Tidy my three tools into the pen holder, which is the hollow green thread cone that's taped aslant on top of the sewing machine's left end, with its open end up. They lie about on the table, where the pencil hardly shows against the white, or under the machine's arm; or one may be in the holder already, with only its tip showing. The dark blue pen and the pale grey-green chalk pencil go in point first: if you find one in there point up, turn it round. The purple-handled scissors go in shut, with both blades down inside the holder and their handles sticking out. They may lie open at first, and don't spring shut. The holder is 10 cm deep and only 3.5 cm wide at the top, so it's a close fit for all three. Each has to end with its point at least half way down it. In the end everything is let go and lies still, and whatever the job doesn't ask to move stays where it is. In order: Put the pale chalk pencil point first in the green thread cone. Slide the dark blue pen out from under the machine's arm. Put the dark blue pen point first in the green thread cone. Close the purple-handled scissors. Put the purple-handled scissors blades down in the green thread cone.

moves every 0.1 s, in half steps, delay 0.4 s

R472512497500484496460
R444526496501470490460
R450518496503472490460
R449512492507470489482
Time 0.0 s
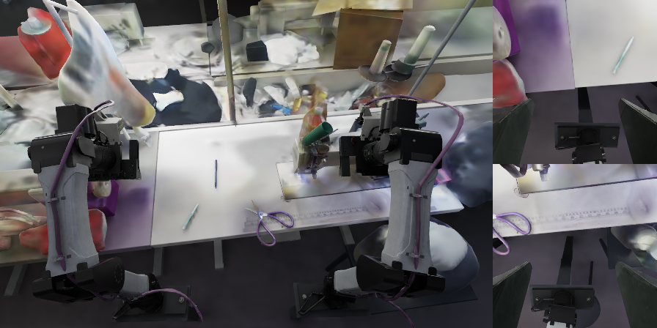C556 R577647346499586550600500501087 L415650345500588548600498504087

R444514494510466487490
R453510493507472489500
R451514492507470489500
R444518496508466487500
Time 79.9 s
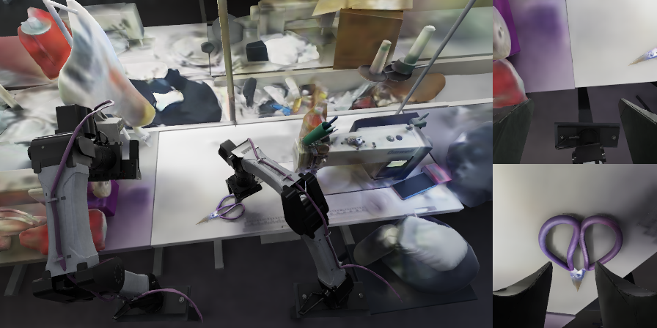C556 R490714356502600500547499412044 L415650345500588548600498504087

R503526490498506498500
R503526492
R505530493
R505532491
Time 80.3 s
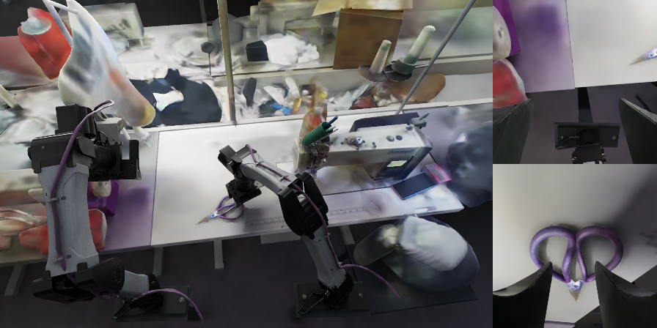C556 R490718355502600500546499411044 L415650345500588548600498504087

R505532491
R505530491496504498500
R505526491496504498500
R505524491496504498500
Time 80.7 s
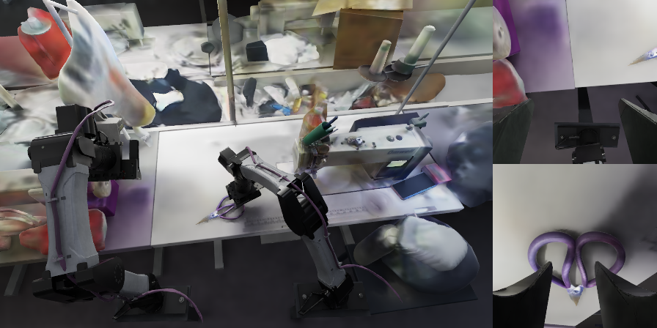C556 R490720355501600500545500411044 L415650345500588548600498504087

R507522491496504498500
R507522491496504496500
R505520491496504496500
R505516493
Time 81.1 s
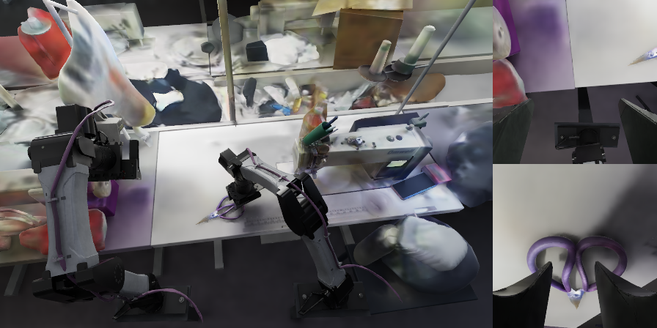C556 R490721355501600501545500411044 L415650345500588548600498504087

R503514494
R502512496
R502508500
R502508500
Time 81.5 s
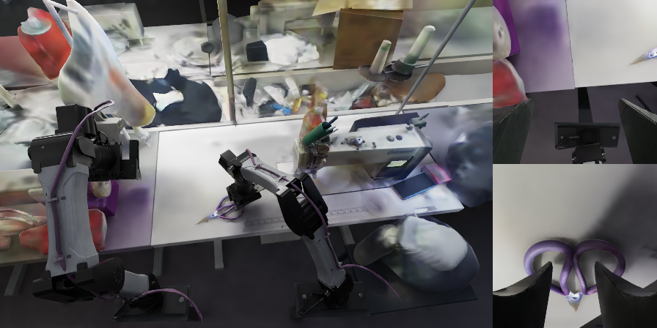C556 R490722354502600500544499410044 L415650345500588548600498504087

R502506500
R502506500
R502506500
R502506500
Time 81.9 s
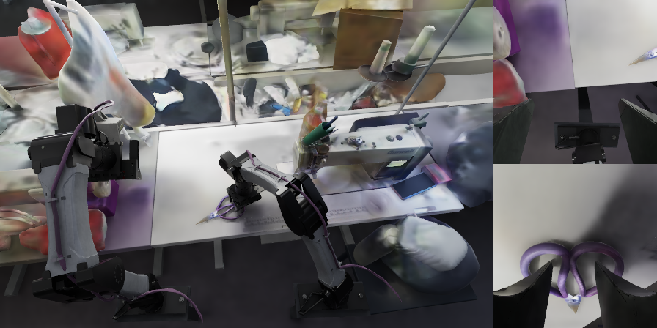C556 R490722354502600499544499410044 L415650345500588548600498504087

R502506500
R502506500
R502506500
R502506500
R502506500
R502506500498500500460
R502506500498500500460
R504504496498500498477
R504504496498500498484
R504504496498500498484
R504504496498500498484
R504504496
